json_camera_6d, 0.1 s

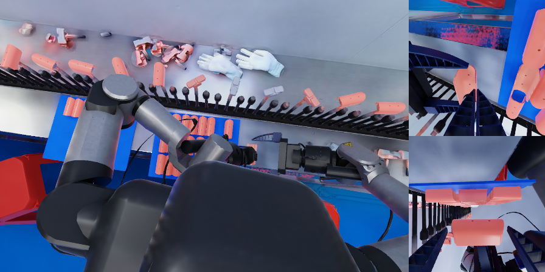R 175 63 765, -90 -5 43, -14 97 -18, 97. L 147 59 763, 50 0 86, -86 -2 50, 2. Camera 864, 0 -18 -98
{"right": {"position": [0.175, 0.063, 0.765], "rotation": [0.404, 0.228, 0.886, -0.144, 0.972, -0.185], "gripper": 0.097}, "left": {"position": [0.147, 0.059, 0.763], "rotation": [-0.014, 1.000, 0.006, -0.863, -0.016, 0.504], "gripper": 0.002}}

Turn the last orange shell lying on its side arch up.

{"right": {"position": [0.175, 0.063, 0.765], "rotation": [0.404, 0.227, 0.886, -0.143, 0.972, -0.184], "gripper": 0.092}, "left": {"position": [0.156, 0.059, 0.759], "rotation": [-0.020, 1.000, 0.006, -0.865, -0.020, 0.502], "gripper": 0.000}}
